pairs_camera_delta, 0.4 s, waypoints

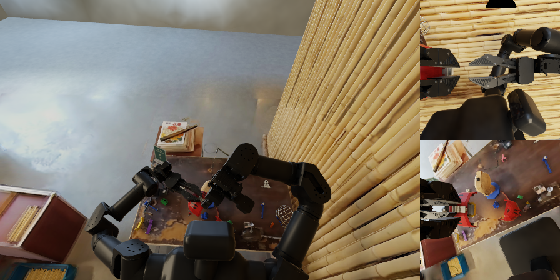R -12 257 864, -27 43 86, -54 67 -51, 30. L -52 259 911, 84 38 -39, -54 68 -50, 17. Camera 1261, 2 -66 -75

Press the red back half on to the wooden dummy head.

R: position x=-1 y=+2 z=+8 rotation rx=+0.3 ry=+0.3 rz=-0.1 grip=+1 | L: grip=-17
